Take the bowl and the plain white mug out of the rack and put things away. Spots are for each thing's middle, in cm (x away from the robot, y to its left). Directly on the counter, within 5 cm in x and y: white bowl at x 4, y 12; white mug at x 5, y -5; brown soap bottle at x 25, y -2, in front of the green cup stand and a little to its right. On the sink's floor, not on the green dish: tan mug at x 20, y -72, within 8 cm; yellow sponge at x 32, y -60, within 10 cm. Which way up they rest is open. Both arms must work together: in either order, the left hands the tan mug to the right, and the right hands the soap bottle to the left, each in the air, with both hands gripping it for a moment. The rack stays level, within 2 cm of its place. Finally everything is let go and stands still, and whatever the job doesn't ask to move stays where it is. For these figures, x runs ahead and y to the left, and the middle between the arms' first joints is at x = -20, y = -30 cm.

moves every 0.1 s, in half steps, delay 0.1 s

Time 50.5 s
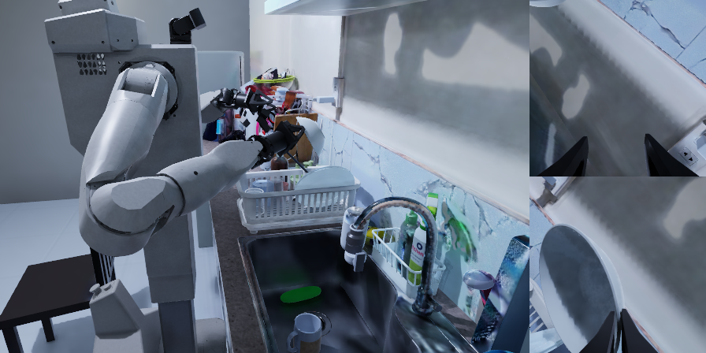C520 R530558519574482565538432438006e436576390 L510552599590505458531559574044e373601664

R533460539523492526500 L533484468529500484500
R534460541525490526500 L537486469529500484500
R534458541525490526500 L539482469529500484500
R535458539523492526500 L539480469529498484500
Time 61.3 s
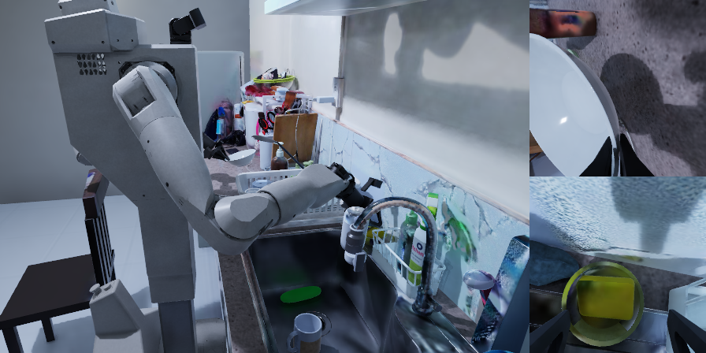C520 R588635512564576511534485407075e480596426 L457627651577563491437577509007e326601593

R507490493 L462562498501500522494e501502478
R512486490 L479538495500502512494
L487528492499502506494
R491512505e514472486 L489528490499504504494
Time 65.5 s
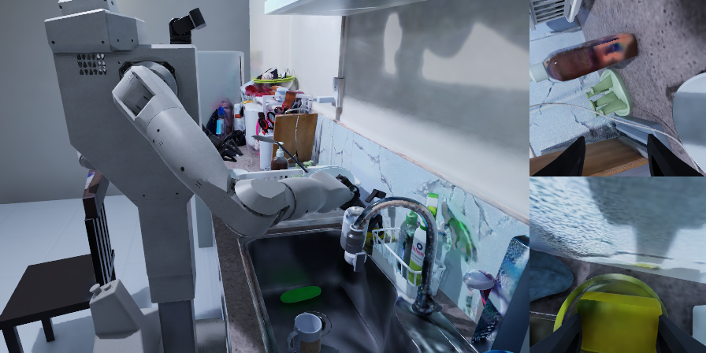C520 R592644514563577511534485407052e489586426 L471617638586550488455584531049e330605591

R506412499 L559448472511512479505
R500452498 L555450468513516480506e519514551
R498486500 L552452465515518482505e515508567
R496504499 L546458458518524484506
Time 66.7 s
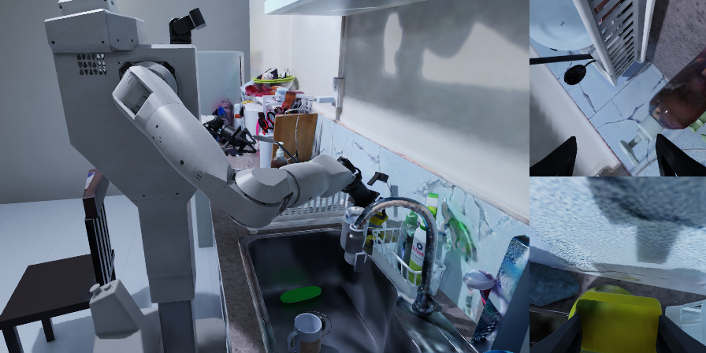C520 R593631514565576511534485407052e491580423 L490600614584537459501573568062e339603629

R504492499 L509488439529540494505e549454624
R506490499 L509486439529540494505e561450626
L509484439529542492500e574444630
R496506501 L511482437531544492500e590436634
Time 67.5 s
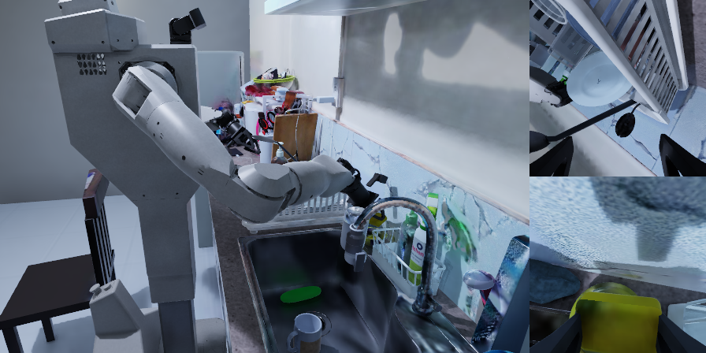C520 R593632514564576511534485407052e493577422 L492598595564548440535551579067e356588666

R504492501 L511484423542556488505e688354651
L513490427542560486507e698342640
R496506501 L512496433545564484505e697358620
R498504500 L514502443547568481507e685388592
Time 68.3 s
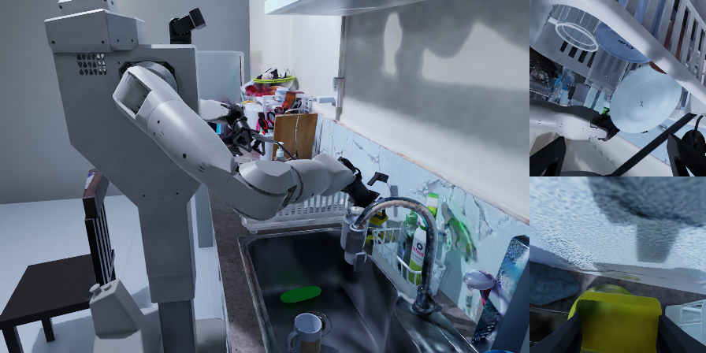C520 R593631514564576511534485407052e493575422 L493596579545556430565533568080e385574686

R502496500 L518534460561594470505e682476524
R502496500 L520542458565598471506e694484516
L520550458569604470500e709482510
R498506500 L522564459572600474500e721472510
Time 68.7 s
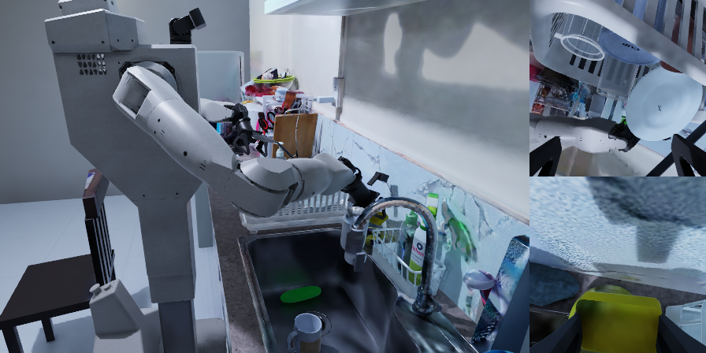C520 R593631514564576511534485407052e494574422 L493597575538558428575526561086e392574687

L522574459576596479500e729456509
L524582461576592481500e735442510
L523584465575586483500e735430510
L525586469575582485500e733424510
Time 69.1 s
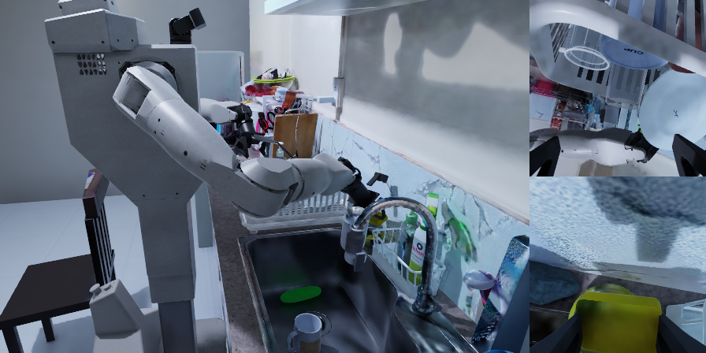C520 R593631514564576511534485407052e494574422 L494599571530562428584518551088e401574688

L524588475575576487500e727420507
Re504488499 L525588479572572488500e721418506
Re505488497 L525588483572568488500e716414503
R502496500 L524588487570564490500e710410502
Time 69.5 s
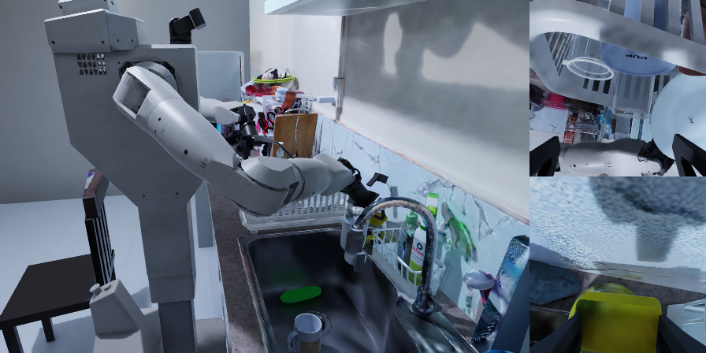C520 R593632514564576511534484407052e494573422 L494602568524566429589514543088e408574688

R502494500 L525588492570560492500e704408501
L525580496566554491500e692402502
R498504500 L524574501562550491500e676404501
L523568507558544492500e659408503
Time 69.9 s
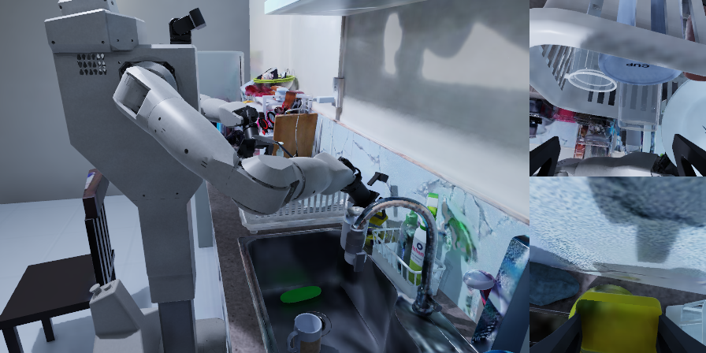C520 R593631514564576511534485407052e495572422 L494605565519570432593510536088e416573688

L523562511554540492500e645412503
L524554516550536493500e629418503
L524546518544530492500e613424502
L523540520539526494500e597430502
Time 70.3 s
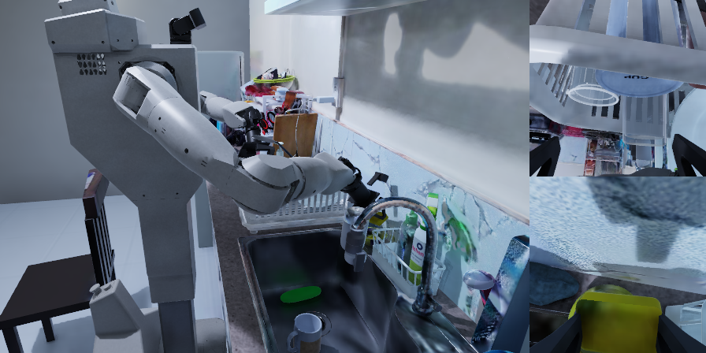C520 R593631514564576511534484407052e495572422 L494609564514576436595507529088e424570688

L521532519533522493500e583438502
L521524519529518494500e568446502
L520516517523514493500e552456502
L518506513517510494500e538466500
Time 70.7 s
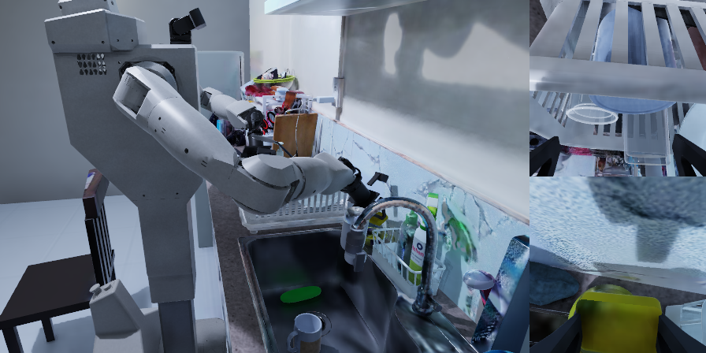C520 R593631514564576511534485407052e495572422 L495613565510582443597504522088e431566688

L517498509509506495500e526478500
L516490502
L508492499
hold
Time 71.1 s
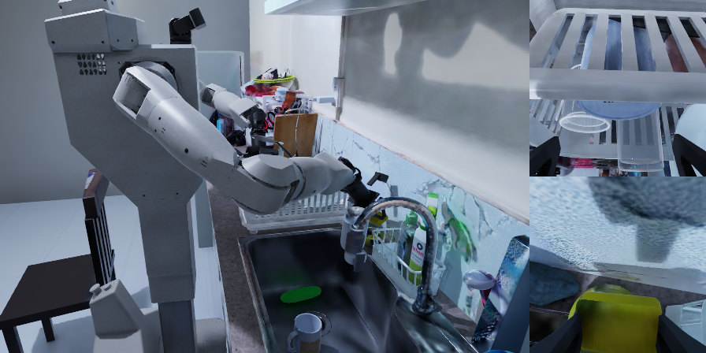C520 R593631514564576511534485407052e495572422 L497613567510585448598500520088e435562688

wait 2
L503514492504502501500
L506528485
L507522483
L504518488504502501500e531482494
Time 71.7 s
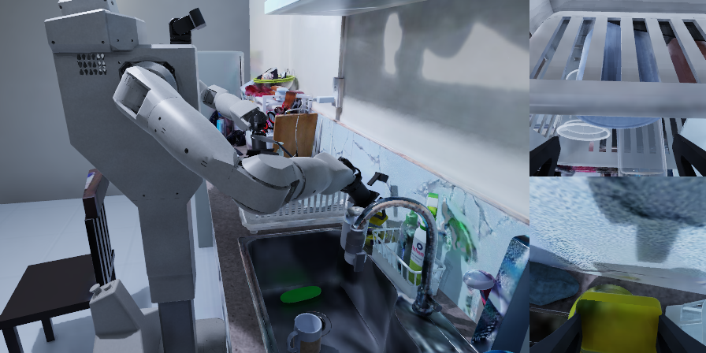C520 R593631514564576511534485407052e495572422 L498616565509585449598500518088e438563687

L503520492e533472497
L507514495e533468499
L517502496503500496500
L510506497505500497500
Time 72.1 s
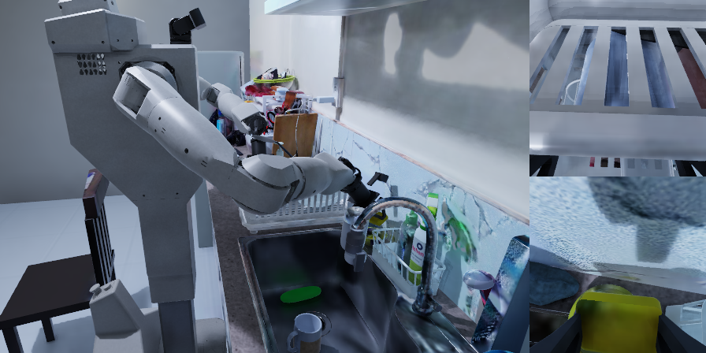C520 R593631514564576511534485407052e495572422 L497620564508587451598501518088e442561686

L505508497
L501512494e525474498
L502514498504500501500e529468498
L504510499e529470496
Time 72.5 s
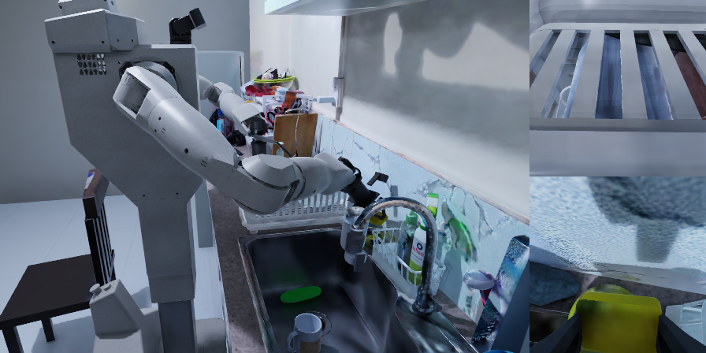C520 R593631514564576511534485407052e495572422 L497623563509588453598500518088e444559685

L512498498502500498460
L508498499500500498460
L502498498500500500460
L500500498500500500460
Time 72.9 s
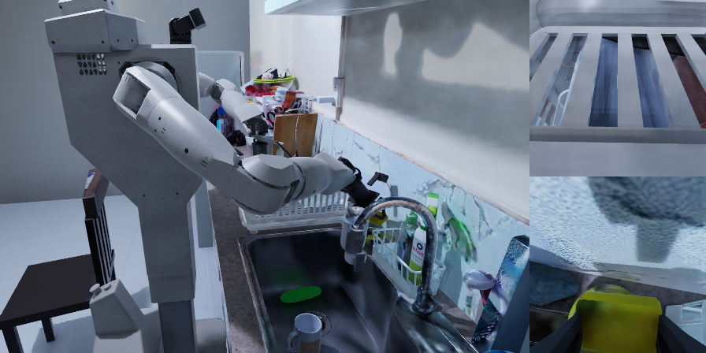C520 R593631514564576511534485407052e495572422 L498624563509589454598500518082e447556685

L500500498500500500460
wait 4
R479504489502500502500 L499470504492498499490
R459508476503502507500 L499440508486494498490
R459508474503502507500 L502438512486494496490
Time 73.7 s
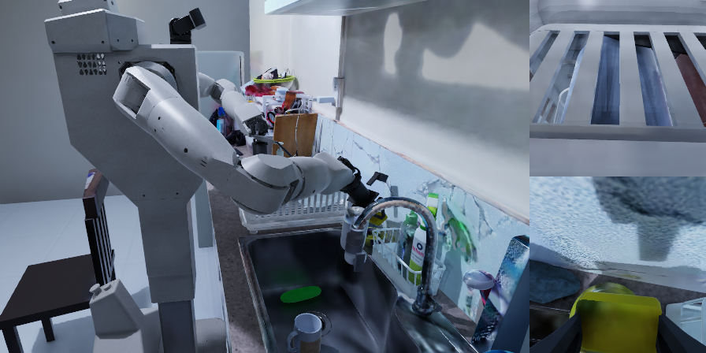C520 R591630513564576512534486407052e494572420 L498622564508588452598501519082e446556686

R460514468503504507500 L500432512485494494490
R456514471503504507500 L497428510480494495490
R455514475503502507500 L493426507479494495490
R454514469503502508500 L496426516481494493490
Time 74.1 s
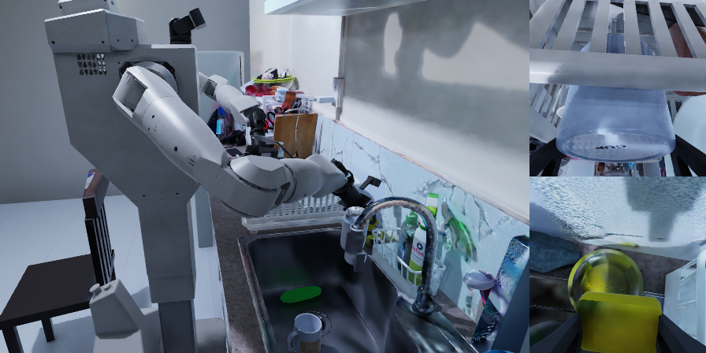C520 R583633508560579513533490406052e489570414 L498609565513581443597501523082e437551690

R450512467505502509500 L494424515479492493490
R457510474503502507500 L494434511481494493490
R456520469503504508500 L488444525487492494490
R448528468505504511500 L484448538489490494490
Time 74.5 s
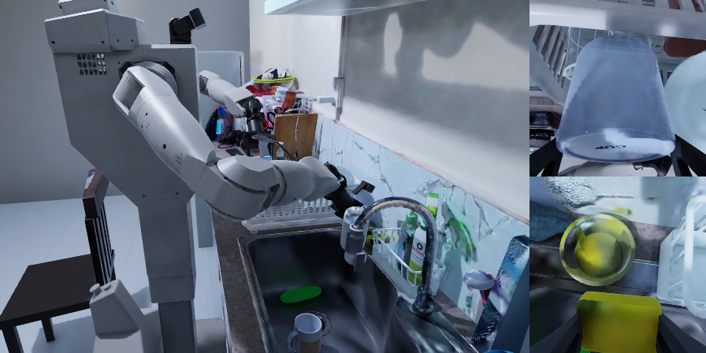C520 R575635502557581513531493405052e483569408 L497597568518573435596501528082e426546694

R442540467503502510500 L477446549491488495490
R447550460501502510500 L477454559495486495490
R457560465501500510500 L475468563498484498490
R460568470500500512500 L470476564500484498490
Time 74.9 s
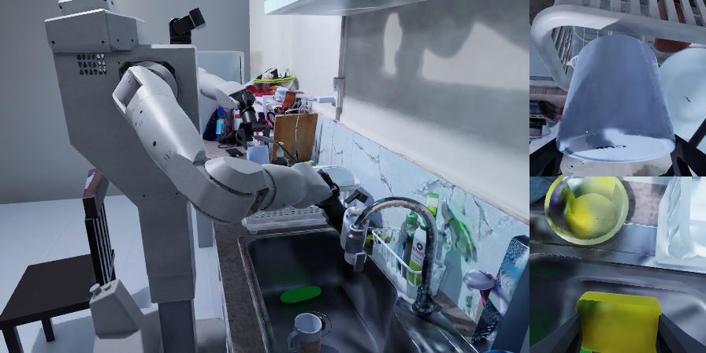C520 R566641496552584514530498405052e478568403 L492590578525570433593501536082e409541697

R469570477499500510500 L468490568504484501490
R477572478497500508500e483528504 L468498568504484501490
R481574481497500508500e485532508 L470506568506482501490
R474582486496498512500 L468514566508482503490
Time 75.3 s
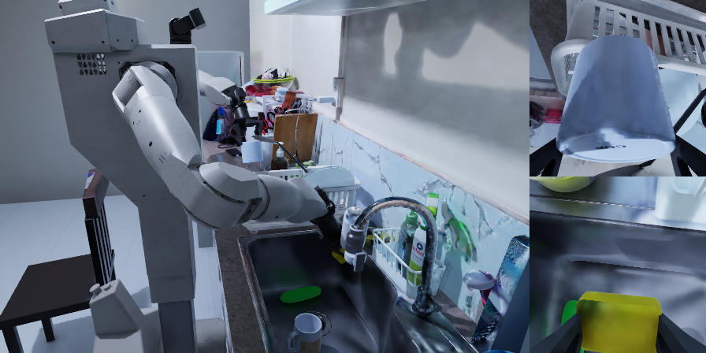C520 R561653491547587513530499405052e474570402 L486589590531572438589501546082e390535696

R473582488496498512500 L466528556509482505490
R479576489497498508500 L463542547511484508490
R483576491499498506500 L465554531511486508490e469472491
R485578492499498506500 L469560520511488508490e490476497
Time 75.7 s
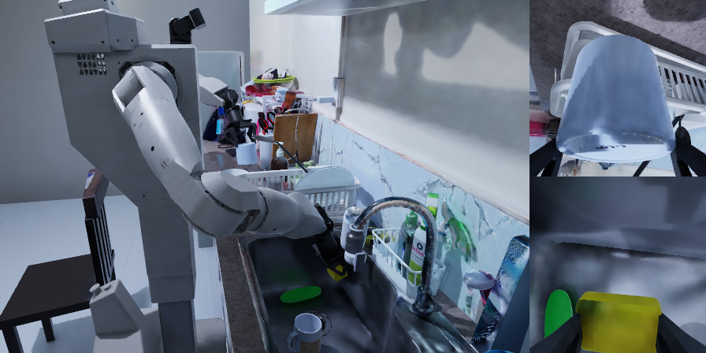C520 R558667488541590512531499405052e473575404 L481595601535578448583500556082e377531694

R488580496 L468572514513486510490
R490578501e492546525 L458584510512486514490
R493578505e492548527 L461576504510490512490
R485586506 L473562504509492507490
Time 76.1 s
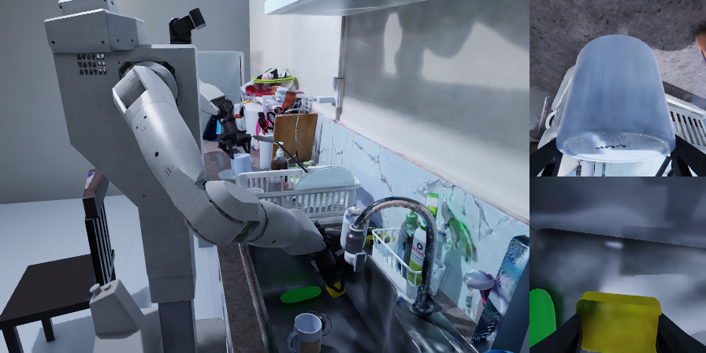C520 R557681486540591512531499405052e473581408 L474610605534584458576501564082e376529694

R487582504 L479564505509492507490e531500509
R493570507 L479568505507494507490e537504509
R495540505500500502526 L481582503505494505490e543514510
R495516505500500502526 L478598499503496507490e547526509
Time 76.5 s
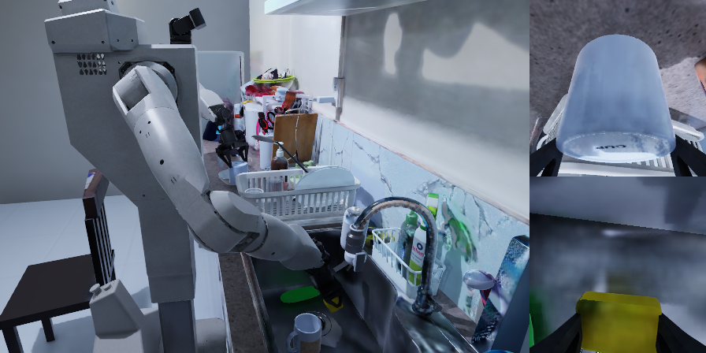C520 R556695486539591512531499405057e473587412 L472619607534587465573499568082e380530695

R497474506500500500517 L484596496e547536509
R499442504 L491588493e544540506
R500448500 L492556489
R507444495e489484480 L497518493498502500514
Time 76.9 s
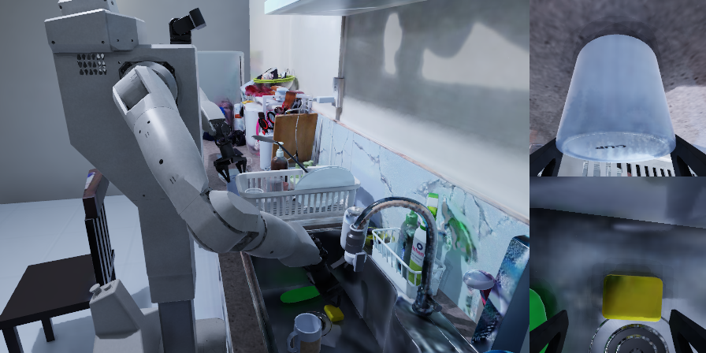C520 R554692488538592512531500405078e472587411 L470634608532589467572500569082e387535696

R503436494e485484478 L498500498500500500508
R494430501 L500498498500500500508
R490438499 L493476509
R491444495 L485452518
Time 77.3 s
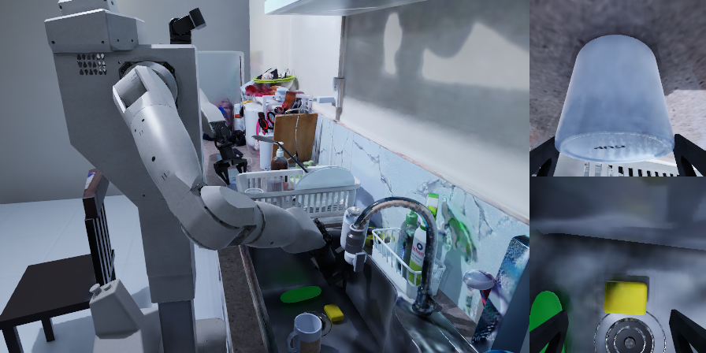C520 R556677488540591513531500405078e471582407 L470636607532589466573500569088e387535696

R498462498 L480442525
R504482499 L484448528
R502496498 L487458520
L490466515e477452493
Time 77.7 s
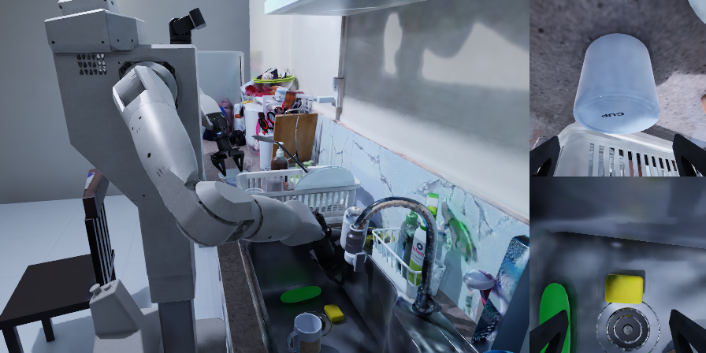C520 R556671488539591512531500405078e470579404 L466627610531589467573500569088e380526695

L492474511e487460494
L485484508
L477490505
L489486505
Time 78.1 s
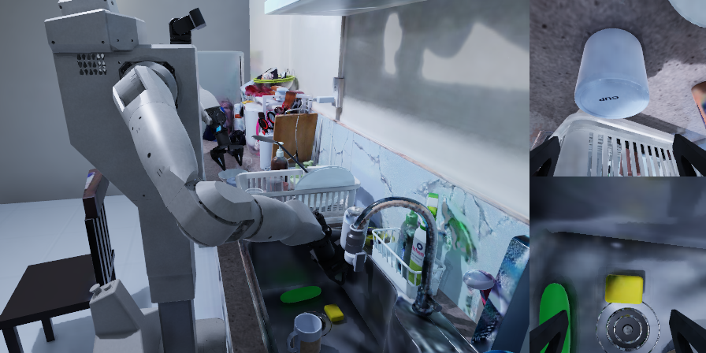C520 R556671487539591512531500405078e470579405 L465622612532589467573499569088e377520694

L493484505
L495482505
L495482505
L497488504
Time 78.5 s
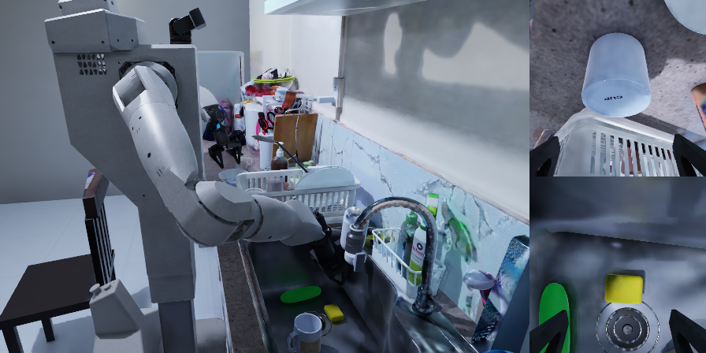C520 R556671487539591512531500405078e470579405 L463620613531589467573500569088e375517693

L498492500e502484498
L500496498e506488501
L494502497
L490504499
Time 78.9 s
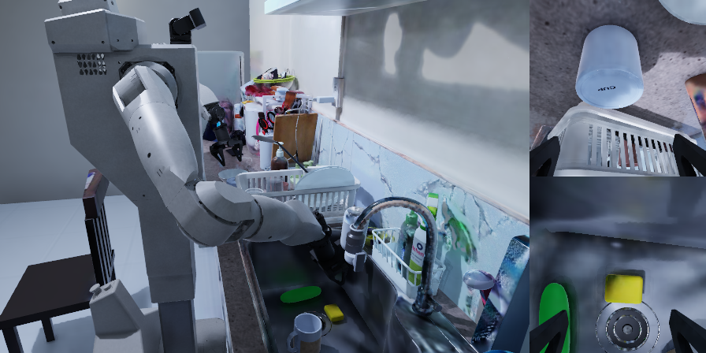C520 R556671487539591512531500405078e470579405 L465618614533588467573498568088e374515692

hold
hold
hold
hold
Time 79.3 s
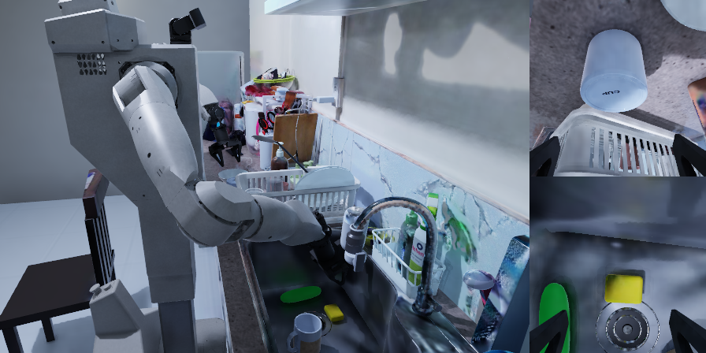C520 R556671487539591512531500405078e470579405 L464618614532589467573499569088e374515692

hold
hold
hold
hold
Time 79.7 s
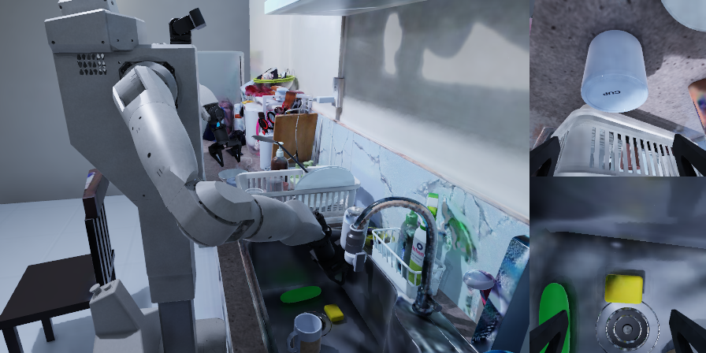C520 R556671487539591512531500405078e470579405 L464618614532589467573499569088e374515692

hold
hold
hold
hold
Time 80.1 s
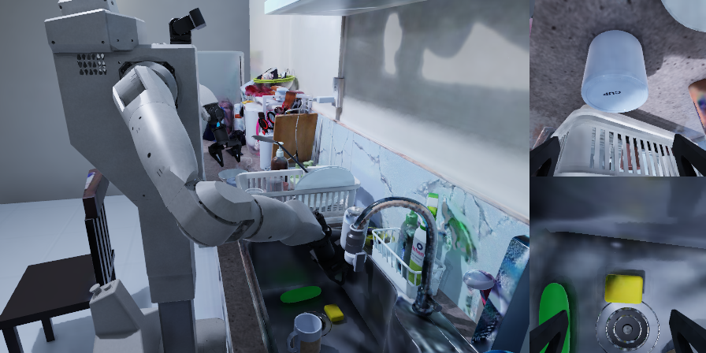C520 R556671487539591512531500405078e470579405 L464618614532589467573499569088e374515692

hold
hold
hold
hold
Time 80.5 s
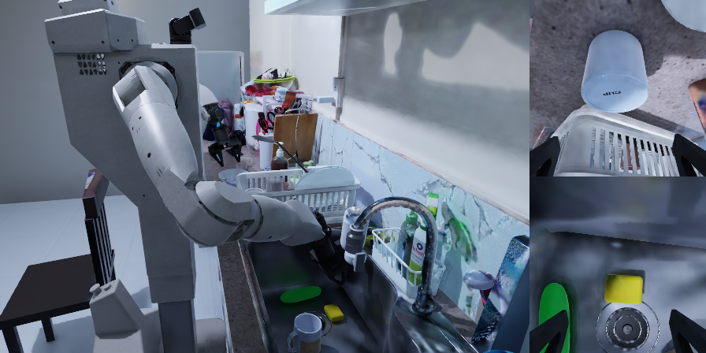C520 R556671487539591512531500405078e470579405 L464618614532589467573499569088e374515692

done
